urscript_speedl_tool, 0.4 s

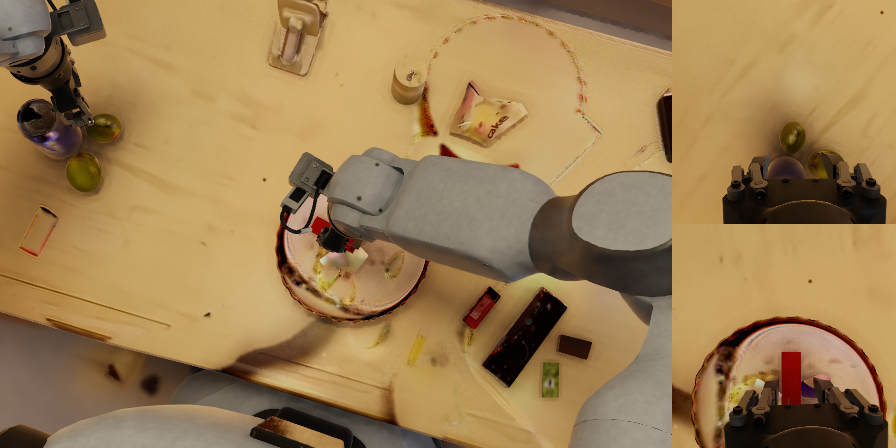R -2 1199 215, -14 99 7, 46 0 89, 39. L -355 1124 377, 0 100 0, 35 0 -94, 60. Camera 1266, 0 98 18, 100 0 0

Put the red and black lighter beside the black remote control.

speedl(in_tool([0.009, -0.012, -0.005, 0.00, 0.00, 0.00]), a=5) # right
rq_move(142) # right
speedl(in_tool([0.000, 0.000, 0.000, 0.00, 0.00, 0.00]), a=5) # left
rq_move(83) # left
